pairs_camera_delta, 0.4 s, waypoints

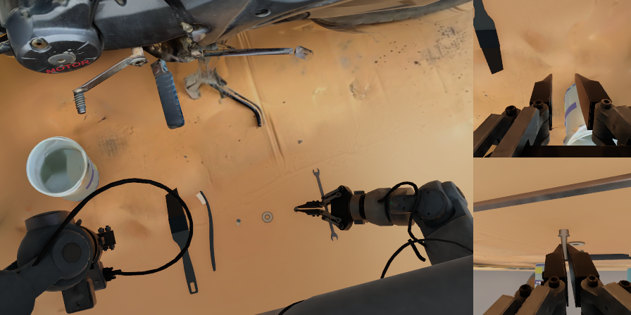R 138 112 1210, -82 7 56, -3 98 -18, 5. L -258 152 1046, -4 6 100, -97 23 -5, 21. Camera 1226, 0 -23 -97

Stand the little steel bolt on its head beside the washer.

R: position x=+0 y=+0 z=+0 rotation rx=+0.3 ry=+0.0 rz=-0.1 grip=+23 | L: position x=+0 y=+0 z=+0 rotation rx=+0.0 ry=+0.1 rz=+0.0 grip=-1
